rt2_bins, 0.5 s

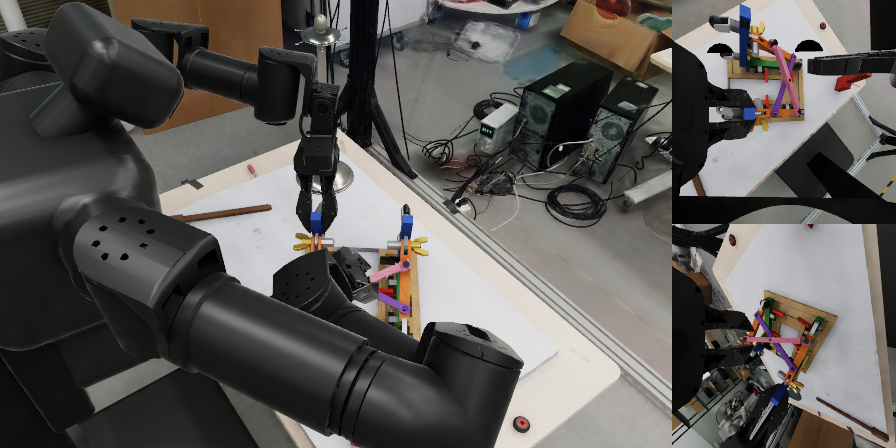R 375 -98 184, 61 32 -72, 10 87 48, 27. L 386 80 167, -16 -20 -97, -77 64 -1, 20. Camera -52 -630 977, 40 59 -70, 83 -56 0

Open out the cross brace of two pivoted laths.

0 128 128 128 128 128 128 189 112 123 128 129 128 109 255
